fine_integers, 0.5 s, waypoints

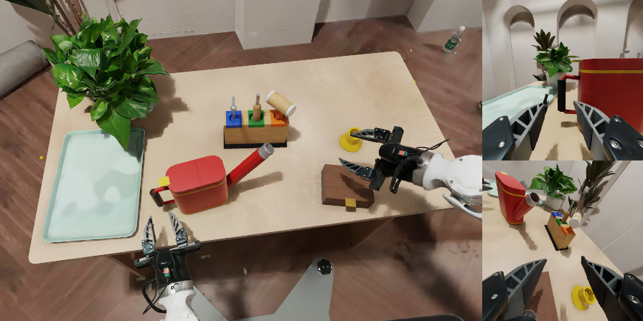R 461 -235 162, 61 63 -48, 79 -47 39, 59. L 353 233 81, 98 21 0, 21 -98 0, 41. Camera 93 63 817, 48 -4 -88, -8 -100 0
46092,-23463,16197,-20758,-15113,-14997,5885,35335,23349,8074,-21099,-2240,-21087,4070

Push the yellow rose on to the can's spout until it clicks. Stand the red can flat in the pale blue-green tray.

53507,-35405,5259,-22321,-7848,-14424,5940,35322,23342,8063,-21099,-2237,-21098,4098
